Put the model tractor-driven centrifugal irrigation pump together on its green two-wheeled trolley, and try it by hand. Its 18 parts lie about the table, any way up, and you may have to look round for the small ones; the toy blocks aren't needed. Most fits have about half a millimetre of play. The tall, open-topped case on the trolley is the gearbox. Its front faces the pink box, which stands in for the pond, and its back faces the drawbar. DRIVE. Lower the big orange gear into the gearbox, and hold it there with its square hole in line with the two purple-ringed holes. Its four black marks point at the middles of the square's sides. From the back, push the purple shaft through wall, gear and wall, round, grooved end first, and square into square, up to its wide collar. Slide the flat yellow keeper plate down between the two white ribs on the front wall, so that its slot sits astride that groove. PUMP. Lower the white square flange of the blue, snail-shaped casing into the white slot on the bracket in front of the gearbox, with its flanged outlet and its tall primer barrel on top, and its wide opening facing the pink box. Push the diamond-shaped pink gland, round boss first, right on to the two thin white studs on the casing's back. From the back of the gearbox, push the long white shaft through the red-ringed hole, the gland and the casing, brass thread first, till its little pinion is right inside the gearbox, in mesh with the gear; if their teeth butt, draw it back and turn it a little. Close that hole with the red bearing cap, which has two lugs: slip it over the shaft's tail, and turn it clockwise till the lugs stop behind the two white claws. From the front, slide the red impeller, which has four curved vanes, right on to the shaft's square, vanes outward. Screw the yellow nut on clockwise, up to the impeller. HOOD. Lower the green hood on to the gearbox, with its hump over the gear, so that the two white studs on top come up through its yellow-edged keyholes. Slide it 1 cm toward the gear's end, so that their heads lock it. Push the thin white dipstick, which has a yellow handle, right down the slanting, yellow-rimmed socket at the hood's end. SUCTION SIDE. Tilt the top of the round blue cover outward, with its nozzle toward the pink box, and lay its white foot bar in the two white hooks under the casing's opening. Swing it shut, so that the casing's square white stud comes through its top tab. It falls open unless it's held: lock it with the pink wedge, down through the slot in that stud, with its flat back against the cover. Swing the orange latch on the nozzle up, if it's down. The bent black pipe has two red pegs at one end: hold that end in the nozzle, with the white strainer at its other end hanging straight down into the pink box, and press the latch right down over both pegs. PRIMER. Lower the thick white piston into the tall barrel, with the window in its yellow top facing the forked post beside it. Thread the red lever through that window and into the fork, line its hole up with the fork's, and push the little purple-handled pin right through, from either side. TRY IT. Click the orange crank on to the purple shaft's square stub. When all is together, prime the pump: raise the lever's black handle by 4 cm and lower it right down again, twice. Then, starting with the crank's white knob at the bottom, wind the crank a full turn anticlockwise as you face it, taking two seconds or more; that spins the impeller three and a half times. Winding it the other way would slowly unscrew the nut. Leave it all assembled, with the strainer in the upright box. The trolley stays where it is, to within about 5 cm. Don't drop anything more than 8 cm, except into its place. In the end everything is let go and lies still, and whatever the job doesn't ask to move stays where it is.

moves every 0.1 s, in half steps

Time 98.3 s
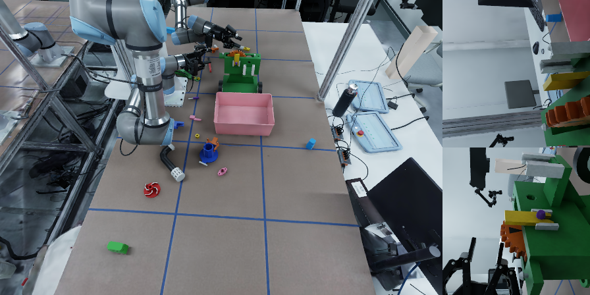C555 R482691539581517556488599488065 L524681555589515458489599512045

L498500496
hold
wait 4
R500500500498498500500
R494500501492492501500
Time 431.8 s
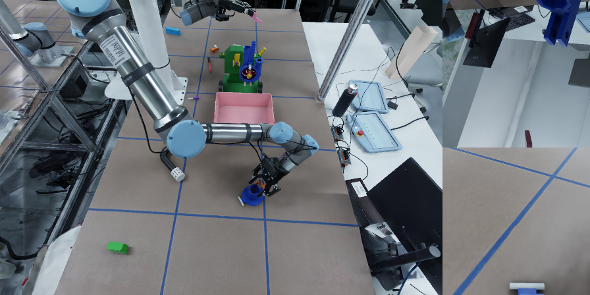C555 R534735353437571469456500590069 L533627523577512437558531576014

R496506498
R496506498
R496506498
R496506498
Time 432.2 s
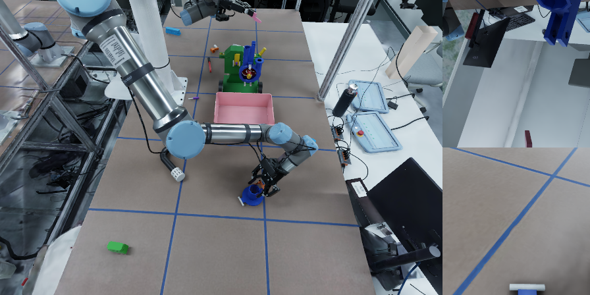C555 R533736352437571469456500590069 L533627523577512437558531576014

R496506498
R498504498
hold
hold
hold
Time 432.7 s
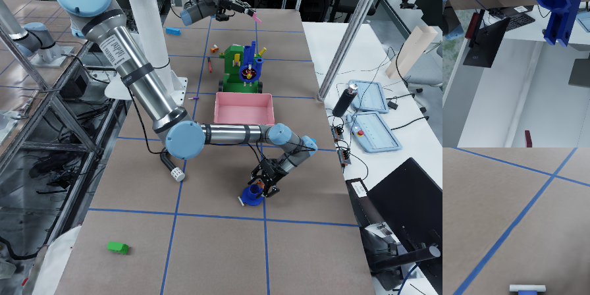C555 R533737352437571469456500590069 L533627523577512437558531576014

R500502500500500500460
R500500500500500500460
R500500500500500500460
hold
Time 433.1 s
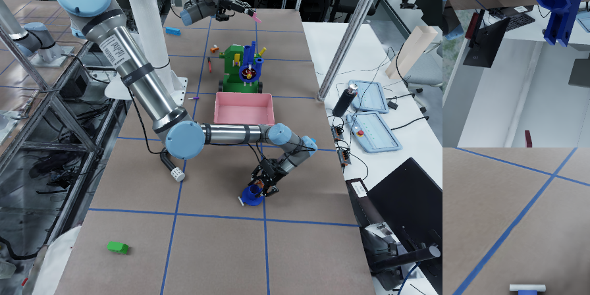C555 R533737352437571469456500590054 L533627523577512437558531576014

R500500500500500500460
R500500500500500500460
R500500500500500500460
R500500500500500500460
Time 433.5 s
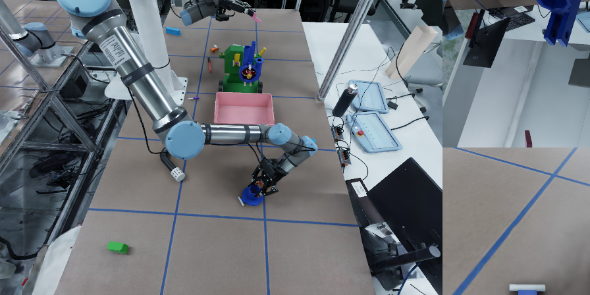C555 R533737352437571469456500590049 L533627523577512437558531576014

R500488500
R500476500
R500464500
R500456498
R502450498
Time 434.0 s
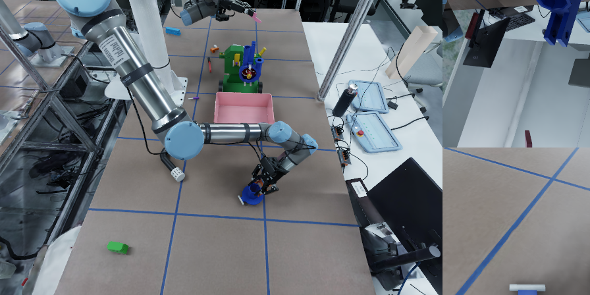C555 R533734352437571469456500590049 L533627523577512437558531576014

R502460498
R502472498
R502482498
R502490496
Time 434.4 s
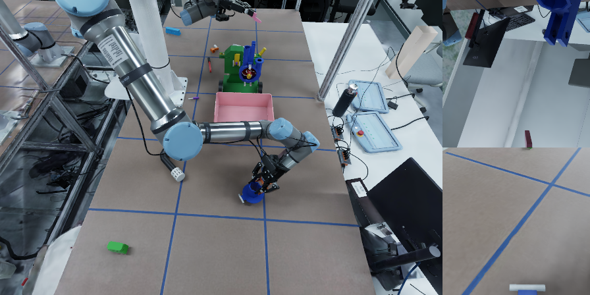C555 R533730352437571469456500590049 L533627523577512437558531576014

R502492496
R502494496
R502496498
hold
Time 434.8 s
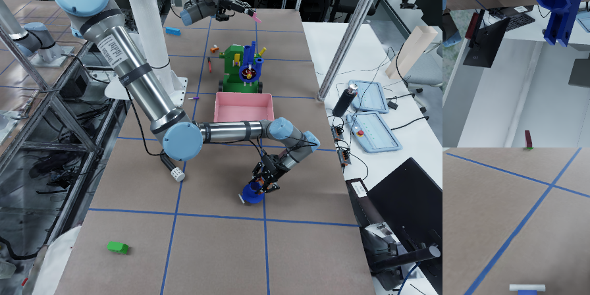C555 R533729352437571469456500590049 L533627523577512437558531576014

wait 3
R500500504
R501498512506496501490
R502496526514492503490
R504492544523488506490
R508488562533482507490
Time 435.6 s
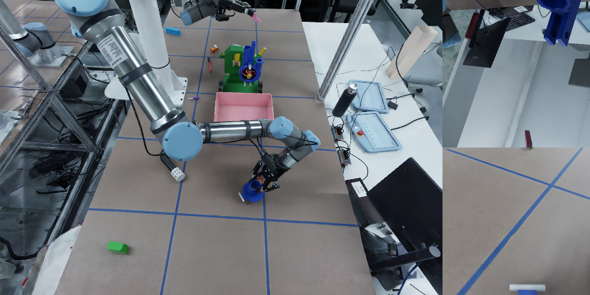C555 R533729354437572471453495588049 L533627523577512437558531576014

R512484581543478510490
R516480599553474511490
R517476615561468510490
R518470627569464509490
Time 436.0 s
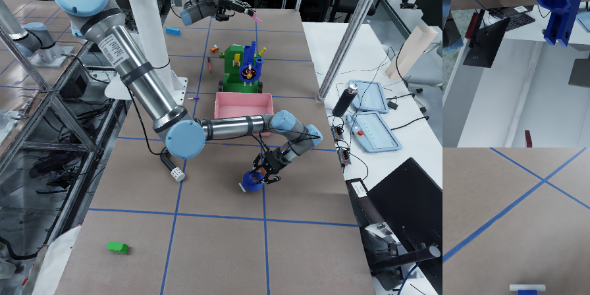C555 R534727365436574479445475580049 L533627523577512437558531576014

R521466637575462507490
R522460647579458504490
R525456652583456502490
R527450656584454498490
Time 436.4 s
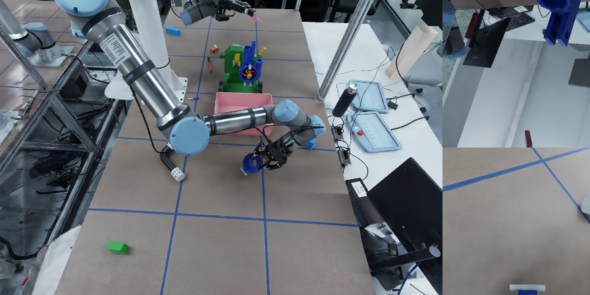C555 R537722381436577493435451558049 L533627523577512437558531576014

R527446658586452496490
R529442658586452492490
R529440656585452488490
R531438654583452484490
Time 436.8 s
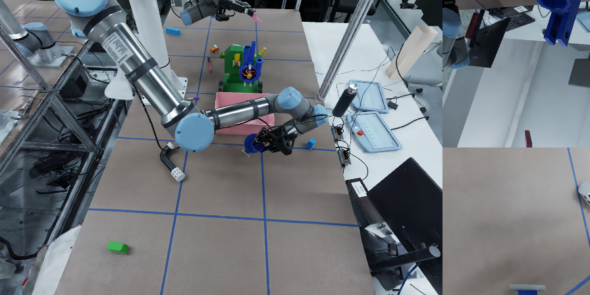C555 R540716400438578508425438523049 L533627523577512437558531576014

R530438646579454482490
R529440638575456481490
R528442628568460479490
R525444616562464480490
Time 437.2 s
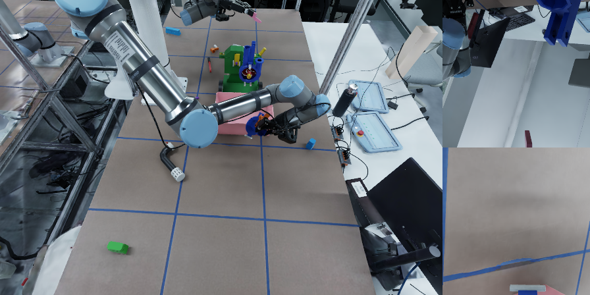C555 R543709417441578522419442490049 L533627523577512437558531576014

R524450602554468479490
R520456586544474482490
R517464571537480484490
R513472551525486488490
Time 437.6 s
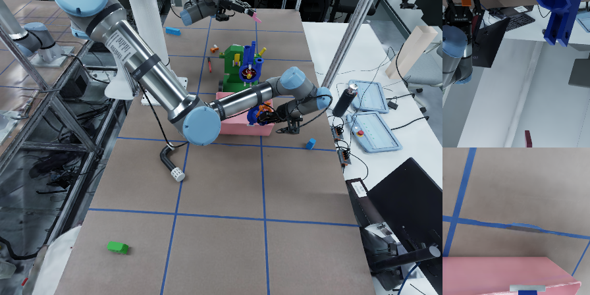C555 R545704427444577531418452470049 L533627523577512437558531576014

R509480533517490492490
R506488522510494495490
R505492512506496497490
R503496508
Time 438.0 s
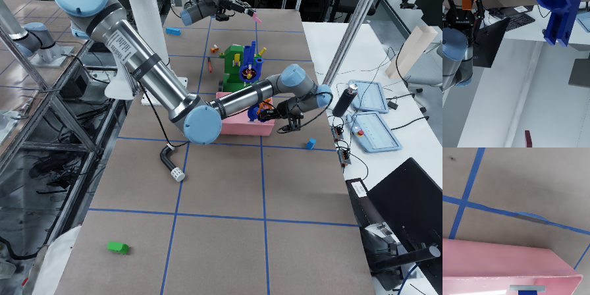C555 R546702430445577533418456464049 L533627523577512437558531576014

R503496506
R502498504
hold
hold
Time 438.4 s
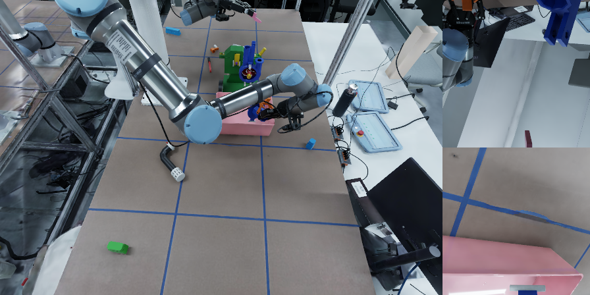C555 R546702431445576533418456464049 L533627523577512437558531576014

hold
R498502504
R492506519506502499490
R484514542514506501490
R472522569524508500490
R459532596534512501490
R451538619542516500490
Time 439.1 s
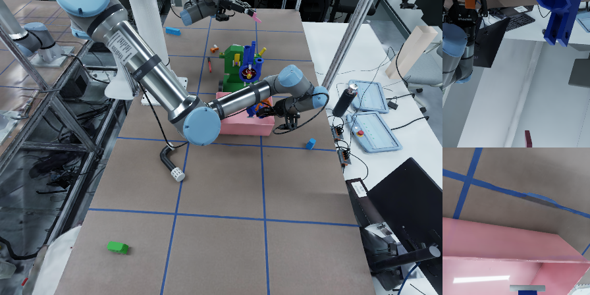C555 R544703438446573542416460463049 L533627523577512437558531576014

R445538638550522497490
R444536650554526497490
R445532656558530494490
R447526658560534492490
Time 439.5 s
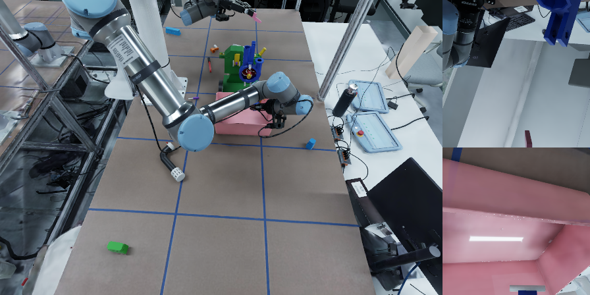C555 R539707453452564560413468463049 L533627523577512437558531576014

R452520651559538488490
R461514640557542486490
R470510625555544485490
R478506609549546483490
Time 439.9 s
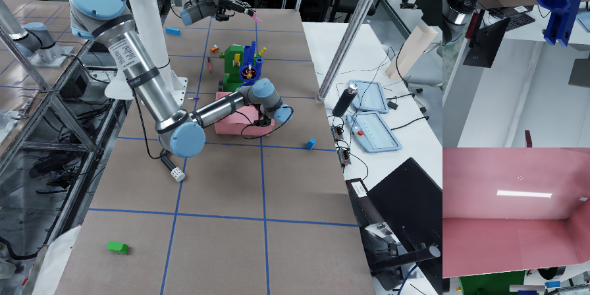C555 R534709474468546583405483473049 L533627523577512437558531576014

R485502592544546482490
R491500573538546482490
R495500557533544483490
R498498540527542483490
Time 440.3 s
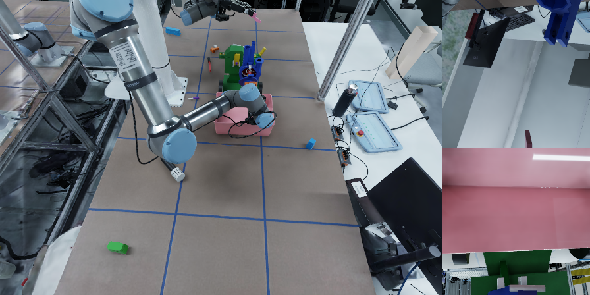C555 R533709484488533594401493490049 L533627523577512437558531576014

R499500528521536486490
R500500518517530488490
R499500510511522491490
R496500504508514495490
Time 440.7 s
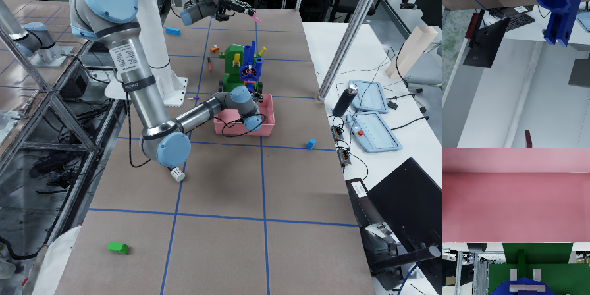C555 R533709486503526597400499503049 L533627523577512437558531576014

R496502502504508498490
R494502501
R494502501
R494502501
